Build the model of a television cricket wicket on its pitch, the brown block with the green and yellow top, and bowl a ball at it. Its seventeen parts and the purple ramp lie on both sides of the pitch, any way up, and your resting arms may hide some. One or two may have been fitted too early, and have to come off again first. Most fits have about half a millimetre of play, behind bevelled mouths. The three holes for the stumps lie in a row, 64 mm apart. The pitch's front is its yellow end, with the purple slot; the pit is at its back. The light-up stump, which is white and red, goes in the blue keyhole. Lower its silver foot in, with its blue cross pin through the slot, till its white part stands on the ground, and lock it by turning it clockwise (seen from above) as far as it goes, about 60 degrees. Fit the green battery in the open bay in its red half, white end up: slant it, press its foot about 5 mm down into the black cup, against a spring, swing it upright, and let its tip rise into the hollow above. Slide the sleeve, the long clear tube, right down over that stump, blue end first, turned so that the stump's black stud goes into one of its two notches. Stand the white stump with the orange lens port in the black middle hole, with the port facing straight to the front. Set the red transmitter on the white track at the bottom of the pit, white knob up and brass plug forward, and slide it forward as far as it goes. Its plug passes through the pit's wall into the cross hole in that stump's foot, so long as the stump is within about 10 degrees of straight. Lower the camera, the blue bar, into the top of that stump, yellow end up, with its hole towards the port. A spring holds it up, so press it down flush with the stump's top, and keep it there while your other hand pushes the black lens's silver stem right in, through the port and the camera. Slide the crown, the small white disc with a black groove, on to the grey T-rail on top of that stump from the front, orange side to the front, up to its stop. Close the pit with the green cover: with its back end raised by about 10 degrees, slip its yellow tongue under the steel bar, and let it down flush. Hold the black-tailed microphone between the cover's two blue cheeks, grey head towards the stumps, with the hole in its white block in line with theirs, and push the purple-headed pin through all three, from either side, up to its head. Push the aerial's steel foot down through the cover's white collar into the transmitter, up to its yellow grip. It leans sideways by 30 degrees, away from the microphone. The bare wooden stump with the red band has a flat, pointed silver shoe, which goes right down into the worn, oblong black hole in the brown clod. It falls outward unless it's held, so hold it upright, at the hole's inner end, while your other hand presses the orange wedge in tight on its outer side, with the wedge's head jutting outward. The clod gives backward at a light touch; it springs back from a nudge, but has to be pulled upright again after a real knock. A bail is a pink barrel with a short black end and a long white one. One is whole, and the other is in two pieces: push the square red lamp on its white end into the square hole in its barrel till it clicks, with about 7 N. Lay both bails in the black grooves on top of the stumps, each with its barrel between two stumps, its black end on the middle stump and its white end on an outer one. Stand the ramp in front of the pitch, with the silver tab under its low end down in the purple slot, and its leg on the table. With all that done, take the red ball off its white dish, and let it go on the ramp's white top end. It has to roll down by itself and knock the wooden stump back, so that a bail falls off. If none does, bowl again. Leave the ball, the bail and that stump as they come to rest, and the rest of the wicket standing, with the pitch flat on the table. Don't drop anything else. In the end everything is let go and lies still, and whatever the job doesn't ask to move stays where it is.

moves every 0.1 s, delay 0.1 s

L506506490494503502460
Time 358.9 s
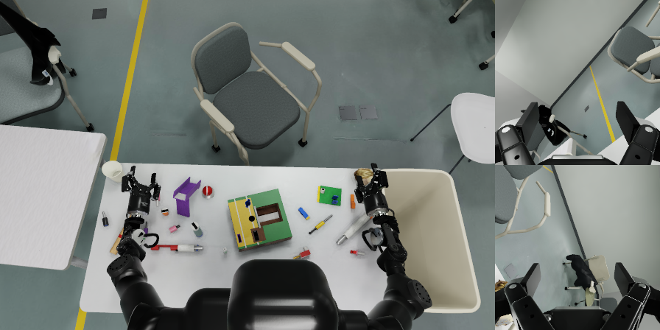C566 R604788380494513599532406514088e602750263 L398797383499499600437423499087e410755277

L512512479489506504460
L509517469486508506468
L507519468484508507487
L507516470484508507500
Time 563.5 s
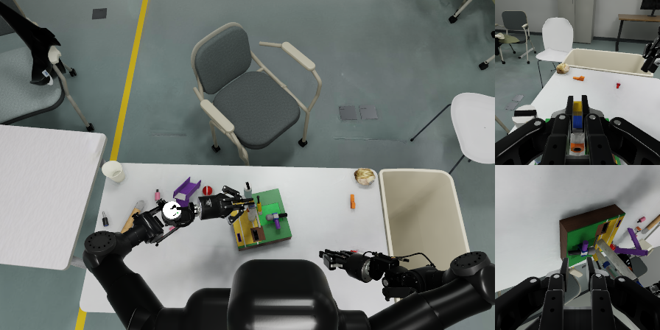C566 R559793303443571540418451470025e620691269 L501775341594525522477500597012e401732290

L501505501
L500505500
L500506499
L500507499
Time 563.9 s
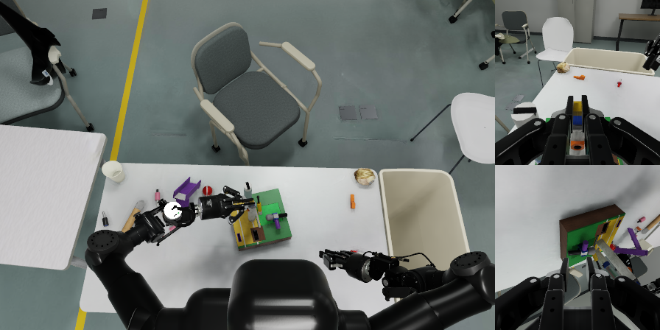C566 R559793303443571540418451470025e620691269 L501777342594525522477499597012e402732290

L500504500
L501502499
hold
hold
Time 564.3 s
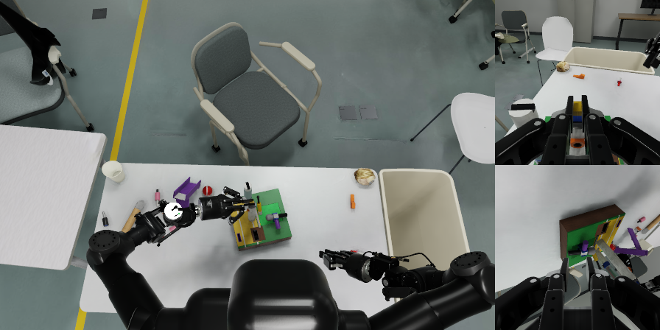C566 R559793303443571540418451470025e620691269 L501779342594525522478499597012e402733291

hold
hold
L500500500500500500514
L500500500500500500510
L500500500500500500507
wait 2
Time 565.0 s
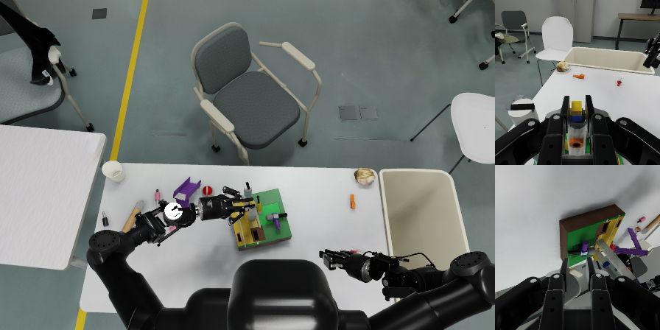C566 R559793303443571540418451470025e620691269 L501779342594525522478499597021e401732290

hold
L488497497
L476494495
L467494496500497501500
L466494496499494501500
L463499498497491501513
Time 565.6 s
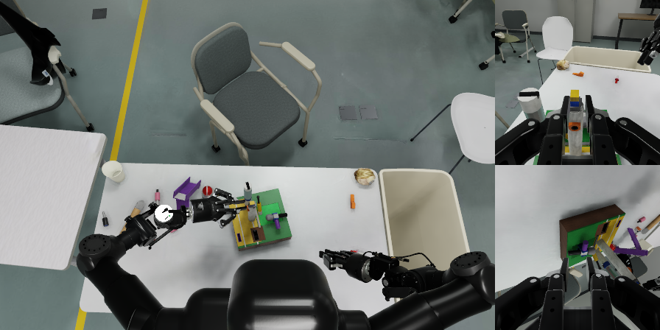C566 R559793303443571540418451470025e620691269 L491777339594526524475500597021e396729285

L460505499496489502513
L465507499497489502508
L466509499497489502500
L464511499495488502500
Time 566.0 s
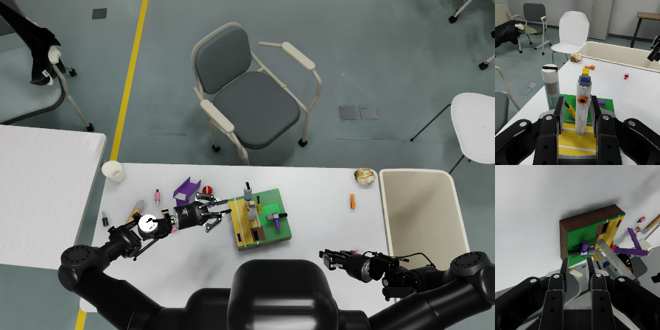C566 R559793303443571540418451470025e620691269 L478779338589529536461504592033e389725277

L462512499495487502500
L462513499496488502500
L462515499496488502500
L462515500495487502500
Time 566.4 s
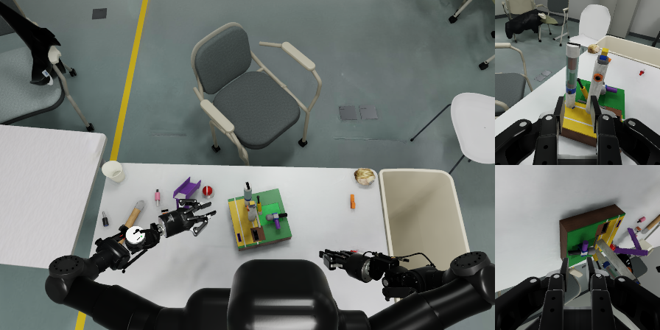C566 R559793303443571540418451470025e620691269 L465783338582533547448508585033e385722271

L476510499497492502500
L476509499497492502500
L470511500496489502500
L464515499496488502500
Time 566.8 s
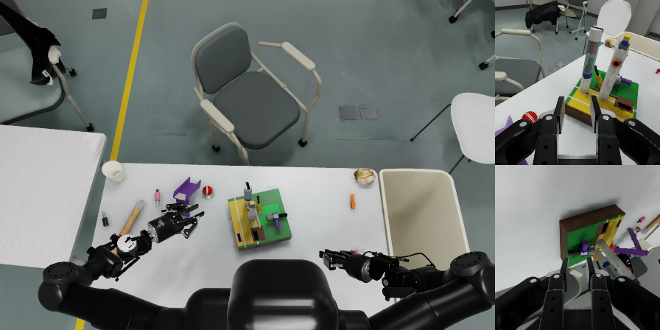C566 R559793303443571540418451470025e620691269 L454788338574537556436511576033e383720267

L465515499496488502500
L463517499495487503500
L465515499496487503500
L465515498496487503500
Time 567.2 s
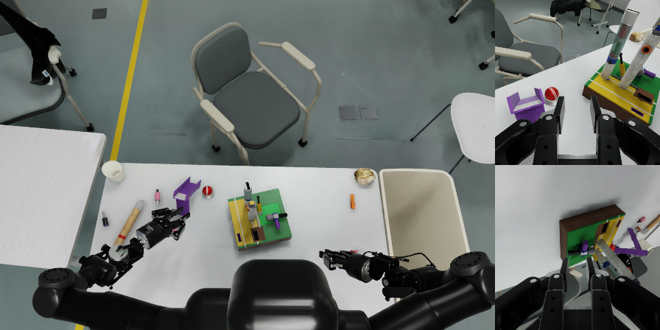C566 R559793303443571540418451470025e620691269 L440794338562543566424513563033e382718263

L465515498496488502500
L463516498496488502500
L477510498497492502500
L478509498497493502500
